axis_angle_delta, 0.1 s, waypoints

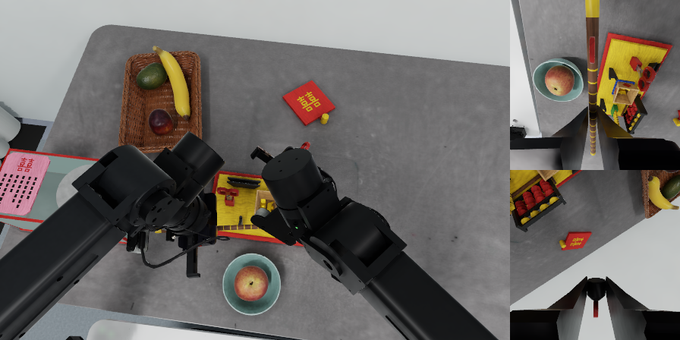R 384 -39 254, 76 11 -64, 28 83 48, 19. L 259 89 207, 4 -25 -97, 99 16 0, 7. Camera 144 5 765, 38 4 -92, 11 -99 0

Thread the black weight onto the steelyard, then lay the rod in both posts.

right position: -2.1 -0.1 1.9; rotation: -0.61 -0.62 0.49 11.4; gripper: 0.6
left position: -0.1 0.0 0.0; rotation: -0.83 0.16 0.54 0.3; gripper: 0.0
